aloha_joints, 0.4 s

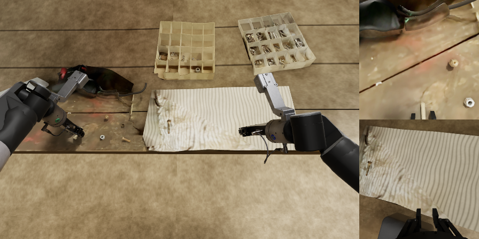R joints 70 58 -72 -99 127 52 -43, 505 -185 111, 40 28 -87, 24 -95 -20, 20. L joints -96 40 127 -56 -86 55 -26, 543 362 6, 10 -4 -99, -42 -91 -1, 26. Camera 156 -7 858, 46 2 -89, 1 -100 -2
[-1.669, 0.704, 2.219, -0.982, -1.502, 0.965, -0.448, 0.37, 1.223, 1.020, -1.251, -1.735, 2.217, 0.907, -0.756, 0.28]

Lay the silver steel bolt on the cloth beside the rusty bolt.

[-1.666, 0.704, 2.223, -0.981, -1.495, 0.957, -0.458, 0.28, 1.223, 1.020, -1.251, -1.735, 2.217, 0.907, -0.756, 0.28]
